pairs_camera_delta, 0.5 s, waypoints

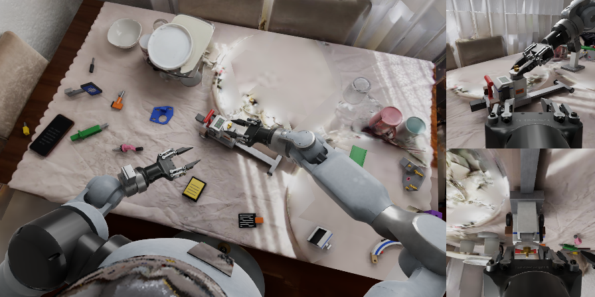R 23 -74 985, -74 -26 62, -52 80 -30, 42. L -95 20 951, 82 -37 44, 51 81 -27, 49. Camera 1011, 0 -35 -94

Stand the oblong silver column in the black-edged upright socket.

R: position x=+0 y=+2 z=+5 rotation rx=+0.1 ry=-0.1 rz=+0.0 grip=-42 | L: position x=+0 y=+0 z=+0 grip=+1
